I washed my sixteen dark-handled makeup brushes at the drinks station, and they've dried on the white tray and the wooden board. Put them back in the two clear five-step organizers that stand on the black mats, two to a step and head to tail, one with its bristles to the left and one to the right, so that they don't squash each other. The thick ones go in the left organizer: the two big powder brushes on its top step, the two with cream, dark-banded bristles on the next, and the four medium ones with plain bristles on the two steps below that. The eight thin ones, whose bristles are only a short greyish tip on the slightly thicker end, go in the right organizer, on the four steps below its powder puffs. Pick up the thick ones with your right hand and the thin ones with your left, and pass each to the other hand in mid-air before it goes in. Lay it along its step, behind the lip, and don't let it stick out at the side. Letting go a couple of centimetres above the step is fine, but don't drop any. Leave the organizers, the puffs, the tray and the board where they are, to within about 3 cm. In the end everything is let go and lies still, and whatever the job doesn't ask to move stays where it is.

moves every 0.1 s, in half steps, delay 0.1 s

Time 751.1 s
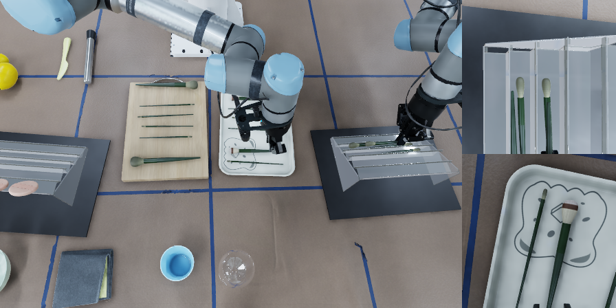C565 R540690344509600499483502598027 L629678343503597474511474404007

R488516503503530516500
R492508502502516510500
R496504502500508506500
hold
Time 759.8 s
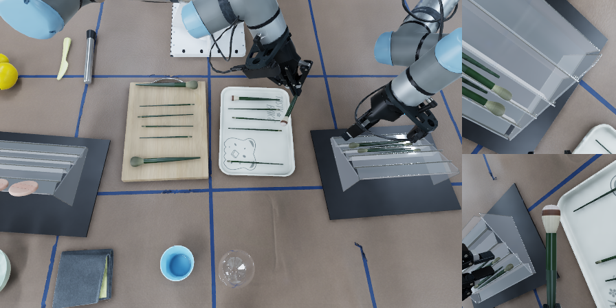C565 R554658367552582476426558535008 L587671345470595496425474439032

L365450525488606531500
L373446526486602531500
L380446528484596533500
L390446529482590533500
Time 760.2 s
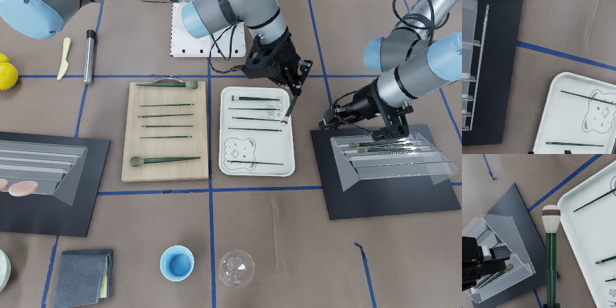C565 R554658367552582476426558535008 L570665348459591508410462478032

L401446527482584531500
L411450526485576529500
L423454522485566527500
L437460521487556523500
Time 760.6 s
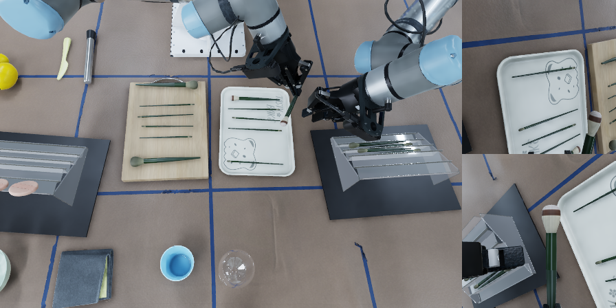C565 R554658367552582476426558535008 L558658351452586517415450513032

L451468518489544519500
L463476512493532516500
L478484509496520510500
L486492505498512506500
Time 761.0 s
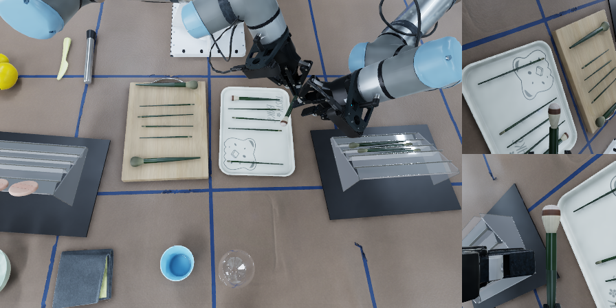C565 R554658367552582476426558535008 L552654353449583523424444532032

L494496504498506502500
L496498502
hold
hold
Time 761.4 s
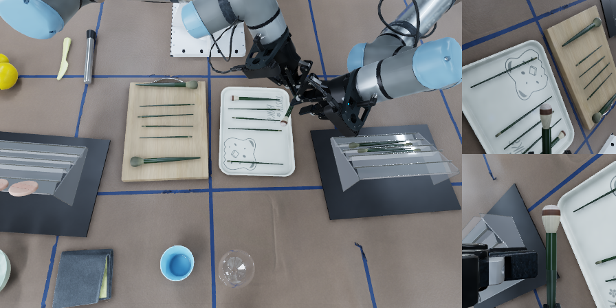C565 R554658367552582476426558535008 L550653353448582524426443535032

hold
hold
hold
L498508504502500500492
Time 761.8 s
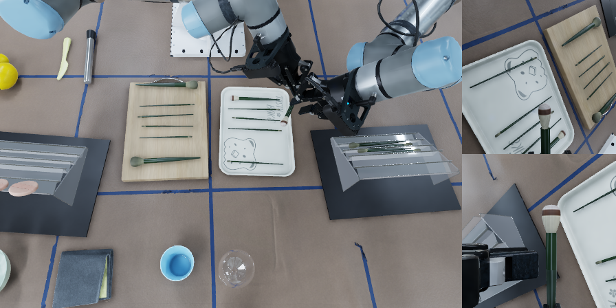C565 R554658367552582476426558535008 L550653354449582524426443536032

L494516508502500500492
L493520512502500500492
L491524514
L491524514
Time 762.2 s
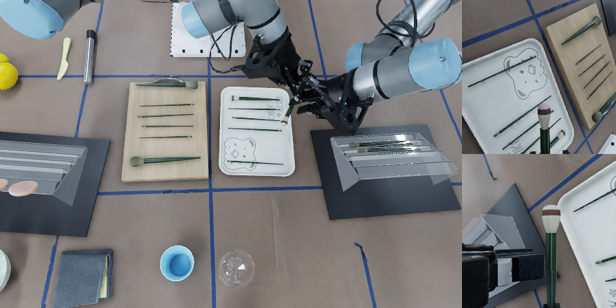C565 R554658367552582476426558535008 L549655354449582525426443535027

L493524514
L495522512
L498520510
L498516508
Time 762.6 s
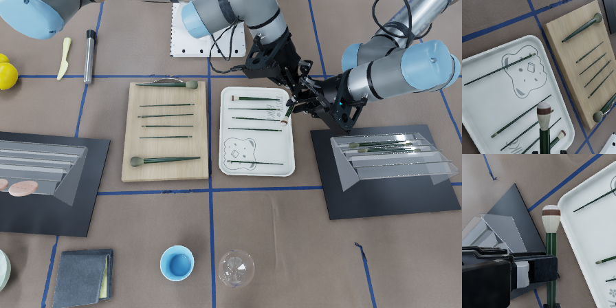C565 R554658367552582476426558535008 L548657356448582525426443535024

L500512504500498500476
L500508502500498500476
L502506500500498500476
L502504500
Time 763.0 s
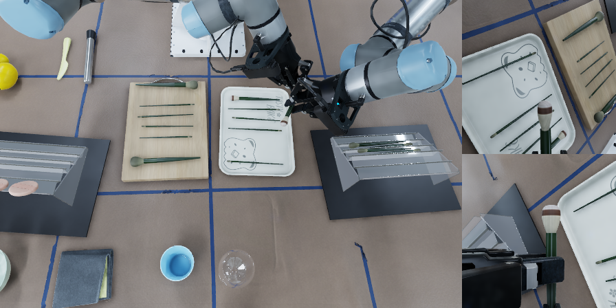C565 R554658367552582476426558535008 L548658357448582525426443535021

R500500500500500500521 L502504500500500500483
R500500500500500502521 L500502502500500500490
R500500500500500500521 L500502502500500500490
R500500500500500500521 L500502502500500500490
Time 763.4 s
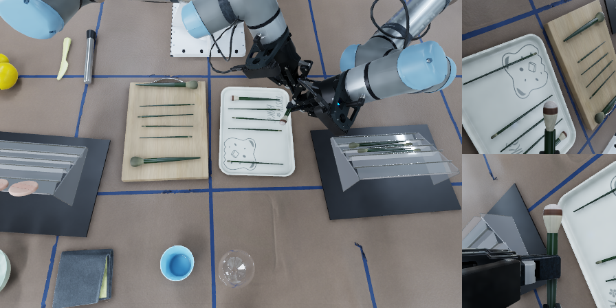C565 R554658367552582476426558535010 L548659357448582524426443535010

R496492504500500500516 L504494498
R490484505 L508488496
R484476507 L512478495
R478472509 L516468491
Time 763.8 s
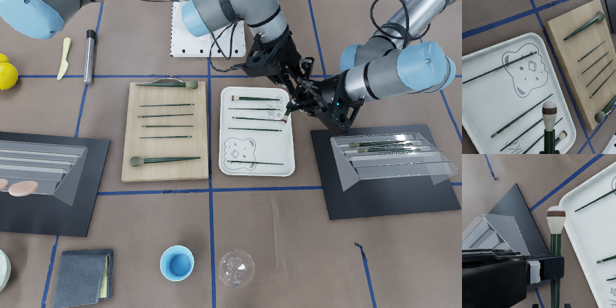C565 R554656367552582476426558535028 L548659357448582525426443535010

R480480507 L514470491
R484486505 L510478493
R488494503 L506484494
R492500502 L504490496
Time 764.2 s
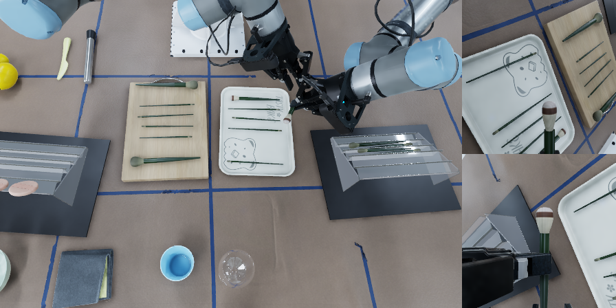C565 R552653368552582475426558535028 L550656356448582525426443535010

R494502500 L502494496
R494504500 L502494498
R496504500 L502496498
R496504500
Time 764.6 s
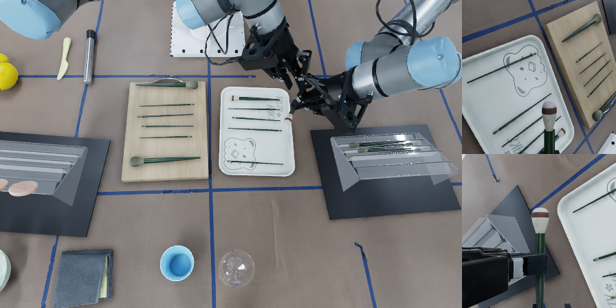C565 R551653368552582476426558535028 L550655356448582525426443535010

hold
hold
hold
hold
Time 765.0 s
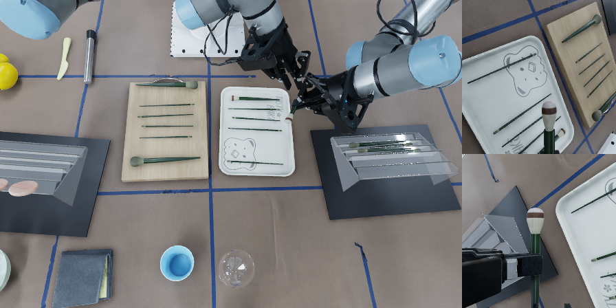C565 R551654368552582476426558535028 L550655356448582524426443535010

L502504498498502500491
L512514493490504500491
L527530483480510497491
L547546474466516492491
L568562465453522488491
L588572456441530483491
